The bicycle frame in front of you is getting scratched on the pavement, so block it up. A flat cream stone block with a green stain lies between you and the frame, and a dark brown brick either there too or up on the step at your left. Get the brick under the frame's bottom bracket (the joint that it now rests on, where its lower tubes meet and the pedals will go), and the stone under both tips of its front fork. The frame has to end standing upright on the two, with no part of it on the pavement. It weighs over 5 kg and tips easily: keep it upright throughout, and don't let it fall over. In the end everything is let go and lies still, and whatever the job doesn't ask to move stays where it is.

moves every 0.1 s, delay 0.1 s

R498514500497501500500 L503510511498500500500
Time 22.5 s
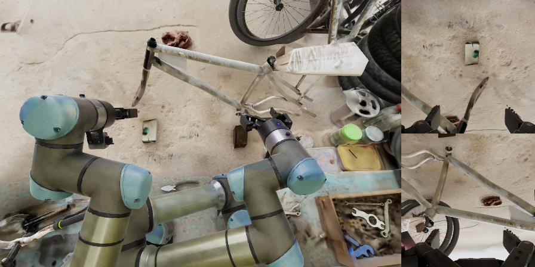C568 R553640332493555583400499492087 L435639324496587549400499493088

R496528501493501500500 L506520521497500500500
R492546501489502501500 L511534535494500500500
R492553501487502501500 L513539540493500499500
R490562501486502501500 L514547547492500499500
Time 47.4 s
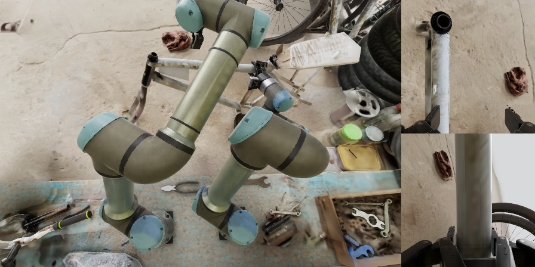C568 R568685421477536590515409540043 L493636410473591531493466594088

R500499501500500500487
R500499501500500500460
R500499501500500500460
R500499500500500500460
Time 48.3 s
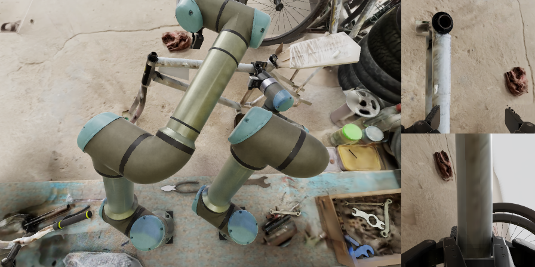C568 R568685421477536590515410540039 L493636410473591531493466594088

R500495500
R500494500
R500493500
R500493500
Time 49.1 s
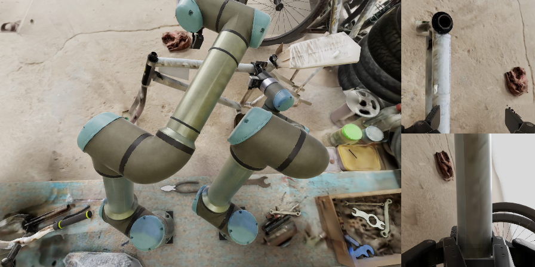C568 R568685421477537590515410541039 L493636410473591531493466594088

R500489501
R500489501
R499489501
R499488500
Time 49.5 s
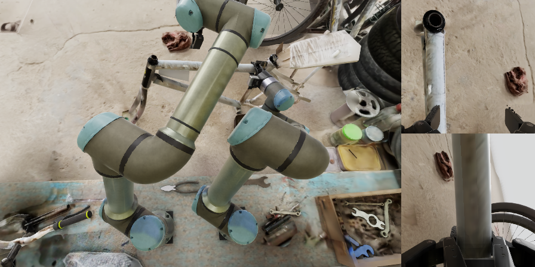C568 R568685421477537590516410541039 L493636410473591531493466594088

R497485500502500498490
R496483500502500497490
R494480500502500496490
R494480500502500497490
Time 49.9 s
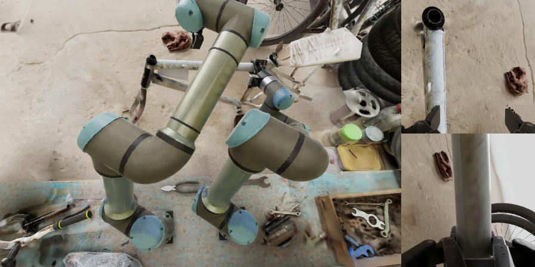C568 R567682421478538590514410541039 L493636410473591531493466594088

R493479500502500497490
R493479500502500497490
R492478500502500497490
R492478500502499497490
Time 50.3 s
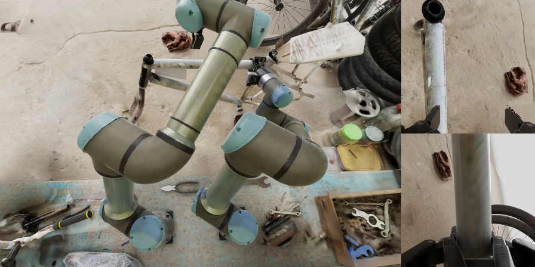C568 R564678421479538590512409541039 L493636410473591531493466594088

R492478501502499497490
R492478501502499497490
R492478500502500497490
R492478500502500497490
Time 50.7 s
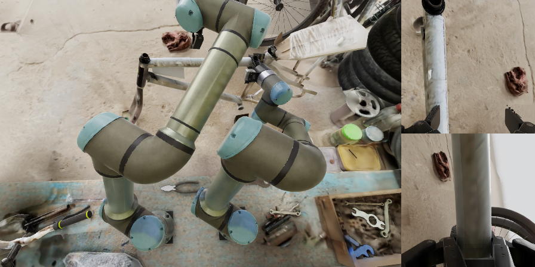C568 R562673421479538590509409541039 L493636410473591531493466594088

R492478499502500496490
R492478499502500496490
R493480495502501497490
R495482492
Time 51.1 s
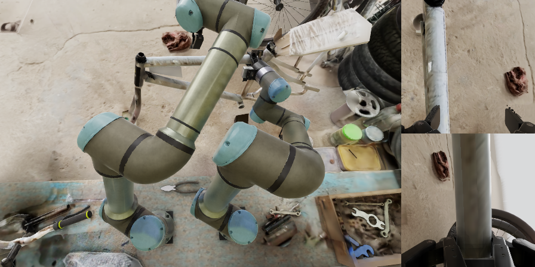C568 R559668420481539590506409540039 L493636410473591531493466594088

R498486489502502499490
R499489488
R501492487501502499490
R501492487501502499490
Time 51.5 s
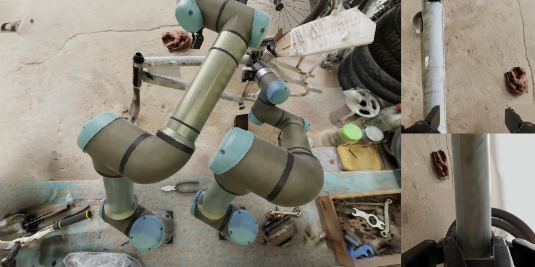C568 R558666416483539591507409540039 L493636410473591531493466594088

R501492487502502499490
R501493487502502499490
R501492487502502499490
R500491487
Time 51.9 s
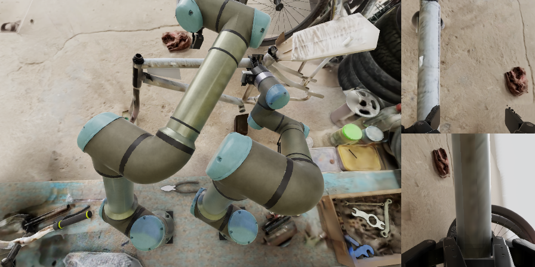C568 R559666411486539591507409540039 L493636410473591531493466594088

R501492487502502499490
R500492487502502499490
R501492487502503499490
R501493487
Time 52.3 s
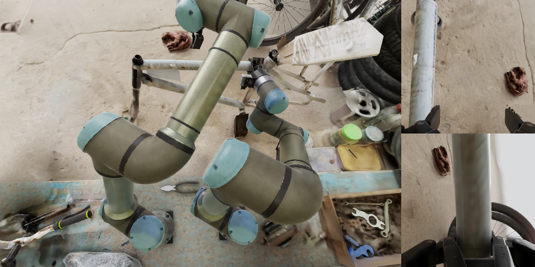C568 R559666407489539591508409540039 L493636410473591531493466594088

R500493488502502499490
R500493488
R500492487502502499490
R500493487
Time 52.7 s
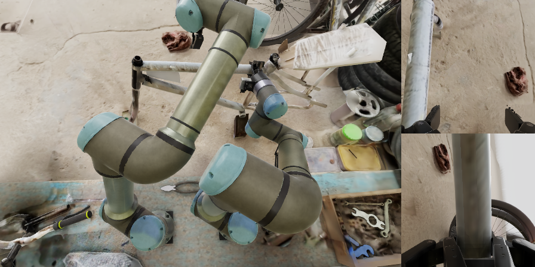C568 R560666402491539592509409540039 L493636410473591531493466594088

R500492487502503499490
R500493488502502499490
R500493487502503499490
R499493489
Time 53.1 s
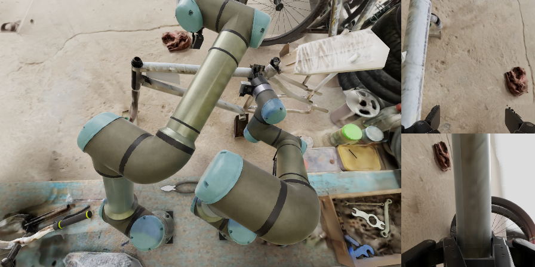C568 R560666397494539592511409539039 L493636410473591531493466594088

R499493492
R499493493502501500490
R500494493
R500494492
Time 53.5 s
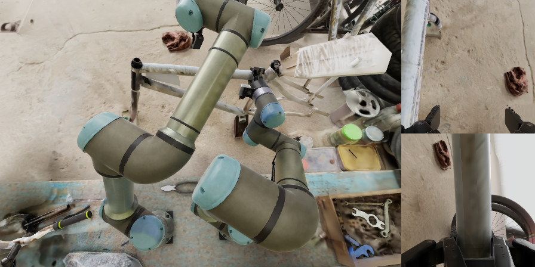C568 R560666394496539592512409539039 L493636410473591531493466594088

R501496495
R502497497502500499490
R503498498502501500490
R503499499
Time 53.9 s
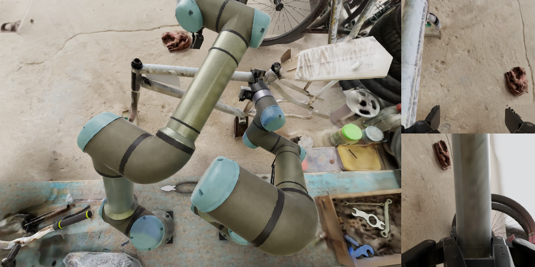C568 R560667392496538592512409539039 L493636410473591531493466594088

R502498499
R502498500
R502498500
R502498501
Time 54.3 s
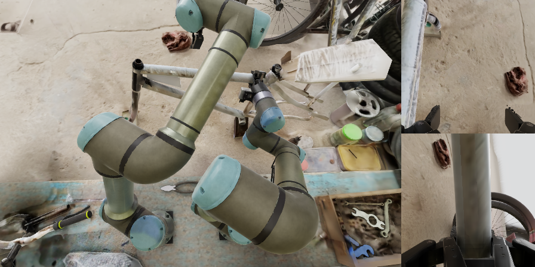C568 R561668392497538592513409538039 L493636410473591531493466594088

R502497501
R501497500
R501497500
R500498500501499500490
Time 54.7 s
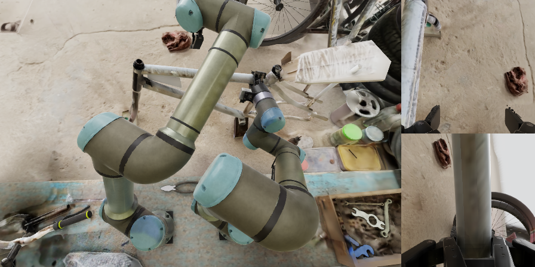C568 R562669392496538592514409538039 L493636410473591531493466594088

R500498501
R499497501
R499498501
R499498501
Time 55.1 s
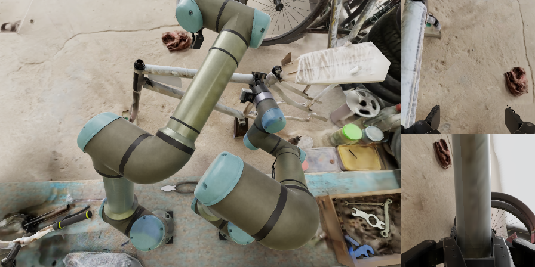C568 R562670392496538592514409539039 L493636410473591531493466594088

R499499501
hold
R499500500
R499501500
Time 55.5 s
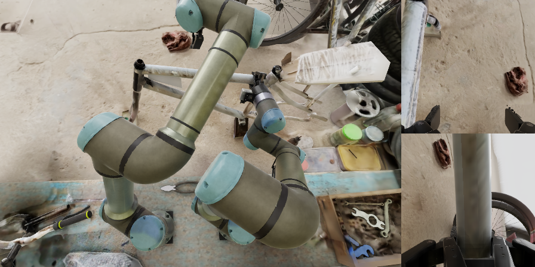C568 R562670392496538593513408538039 L493636410473591531493466594088

R499502500
R499502500
R499502500
R499502500
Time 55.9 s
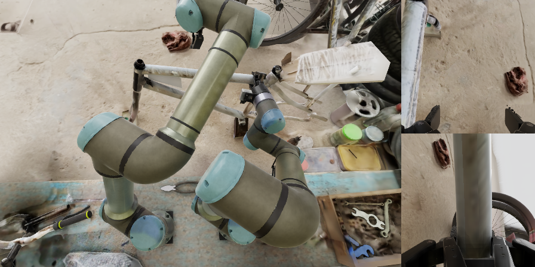C568 R562670392496537593513408537039 L493636410473591531493466594088

R499502500
R499502500
R499502500
R499502500
R499502500
R499502500
R499502500
R499502500
R499502500
R499502500
R499502500
R499502501
R499502502
R499502504
R499502505498500500490
R499502503
R499502503
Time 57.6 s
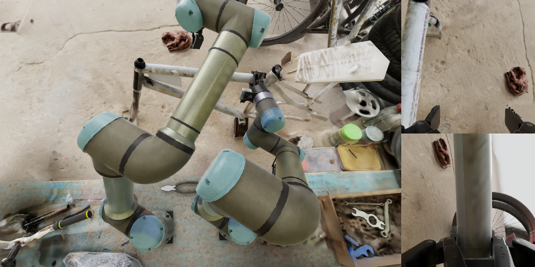C568 R562670393496538592513408538039 L493636410473591531493466594088

R499502503
R500502504499500501490
R499502503
R499502503
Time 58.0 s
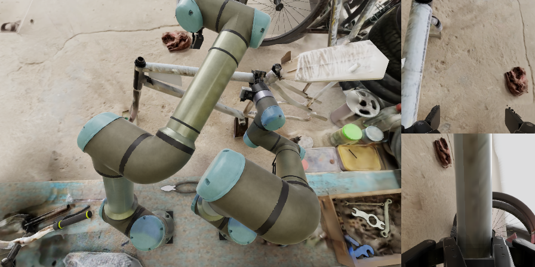C568 R562670394496539592513409539039 L493636410473591531493466594088

R499502503498500500490
R500502503
R500502502
R500501502
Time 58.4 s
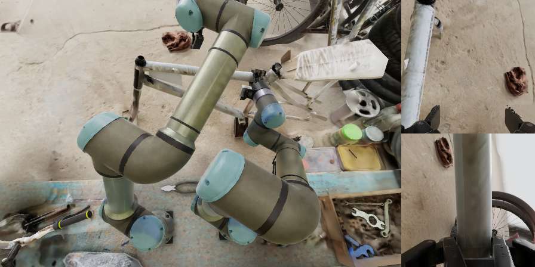C568 R562670395496540591513409540039 L493636410473591531493466594088

R500502503
R500502503499500501490
R500502503
R500502503
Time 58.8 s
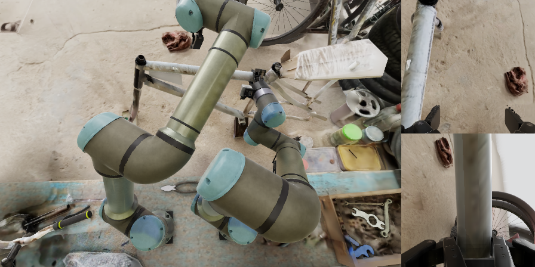C568 R563670396496541591513410541039 L493636410473591531493466594088

R500502503499500500490
R500502503
R500502502
R500502501
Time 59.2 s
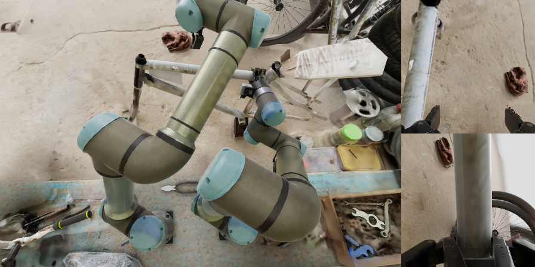C568 R563670397496541591514410541039 L493636410473591531493466594088

hold
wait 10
R500502500499500500514
R500502499
R500501499499500500507
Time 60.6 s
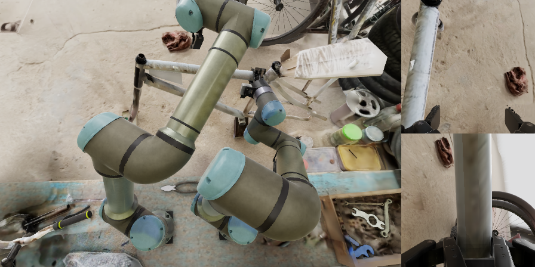C568 R563670397496541591513410542041 L493636410473591531493466594088

hold
R500499499500500500493
hold
hold
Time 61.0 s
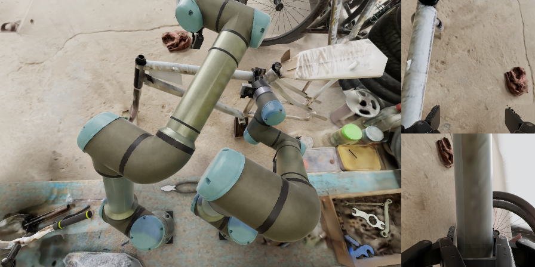C568 R562671397496542591513410542046 L493636410473591531493466594088

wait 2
R500501500500500500515
R500501500500500500515
R500500500500500500532
R500500500500500501519
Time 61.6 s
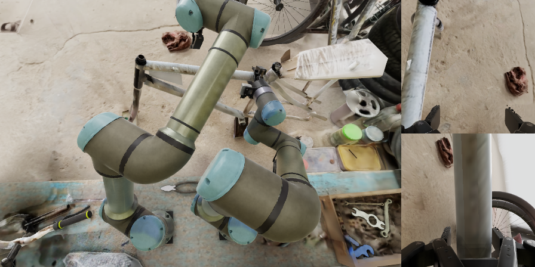C568 R562671397496542591513410542060 L493636410473591531493466594088

R500497493500500501525
R500494487500500500513
R501488475500500500509
R501485469
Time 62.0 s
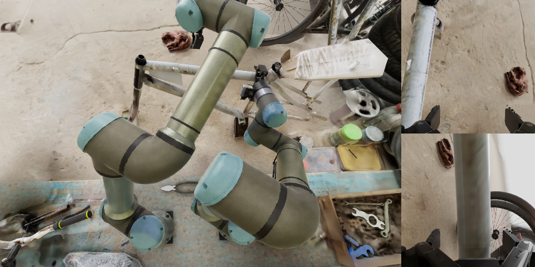C568 R562669394496542591514410542086 L493636410473591531493466594088

R501478462
R500475461
R501474466
R501476472
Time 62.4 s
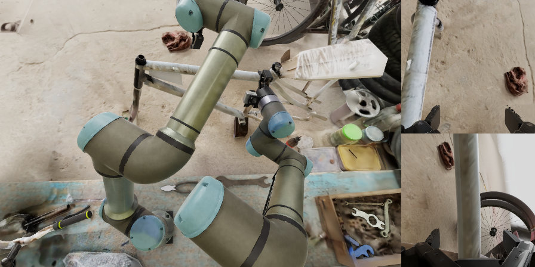C568 R563662380496542591514410542087 L493636410473591531493466594088

R500485485
R500493494
hold
hold
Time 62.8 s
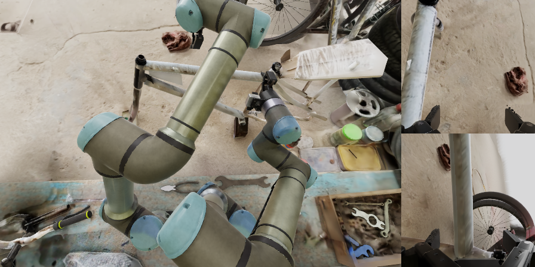C568 R563657375496542591514410542087 L493636410473591531493466594088

hold
hold
hold
hold
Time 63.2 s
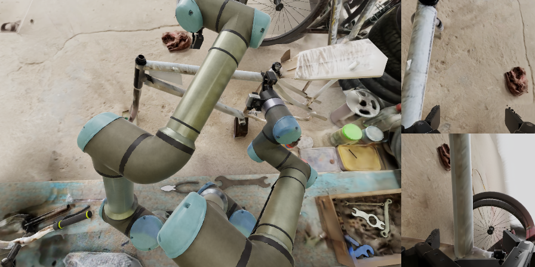C568 R563657375496542591514410542087 L493636410473591531493466594088

hold
hold
hold
hold
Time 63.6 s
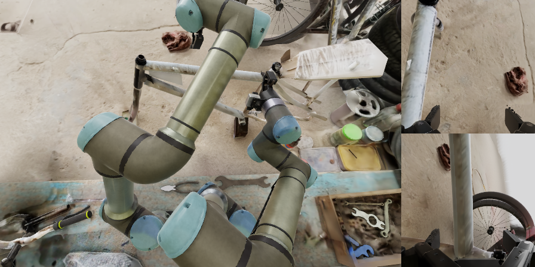C568 R563657375496542591514410542087 L493636410473591531493466594088

hold
hold
hold
hold
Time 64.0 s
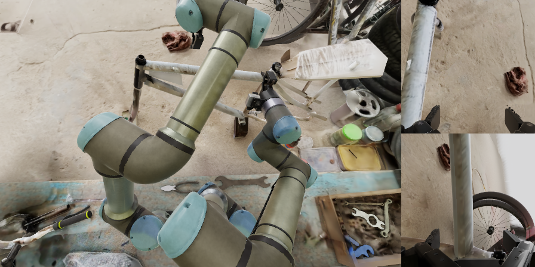C568 R563657375496542591514410542087 L493636410473591531493466594088

done
